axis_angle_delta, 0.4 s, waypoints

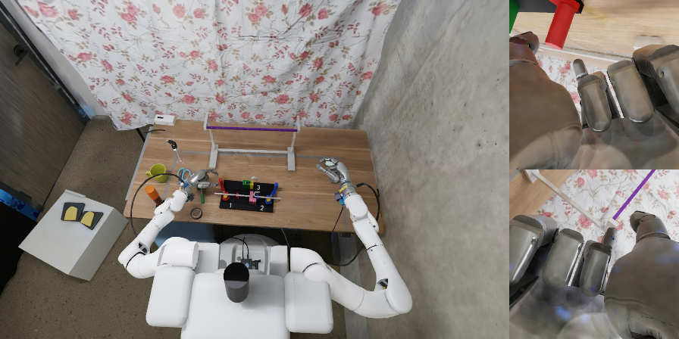R 488 -316 349, 41 86 -29, -82 49 30, 22, tips -60 -145 235, -57 -175 235, -29 -143 139, -8 -144 135, 11 -149 126. L 516 203 86, 15 -69 -71, 98 21 0, 45, tips -68 140 222, -68 198 223, -33 154 124, -12 156 120, 8 162 113. Camera -193 -43 1420, 51 2 -86, 5 -100 0

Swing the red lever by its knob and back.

right position: 0.0 0.0 0.0; gripper: 2.4; thumb: 0.0 0.0 0.0; index: 0.0 0.0 0.0; ring: 0.0 0.0 0.0
left position: 0.6 -1.9 -1.9; rotation: -0.52 -0.06 0.85 0.3; gripper: 4.5; index: 0.0 0.0 0.0
